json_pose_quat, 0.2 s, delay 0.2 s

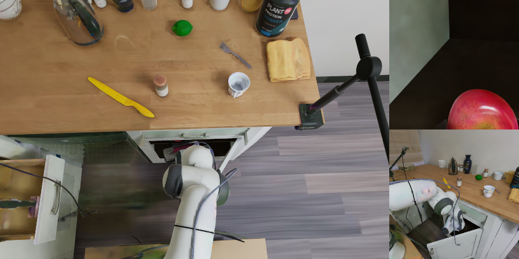R 630 25 71, 83 19 -52, 23 -97 0, 74. Camera 241 -32 1456, 30 -3 -95, -4 -100 2
{"arm": {"position": [0.630, 0.025, 0.071], "rotation": [0.056, -0.866, -0.099, -0.487], "gripper": 0.074}}

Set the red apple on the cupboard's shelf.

{"arm": {"position": [0.647, 0.025, 0.055], "rotation": [0.055, -0.860, -0.092, -0.499], "gripper": 0.033}}
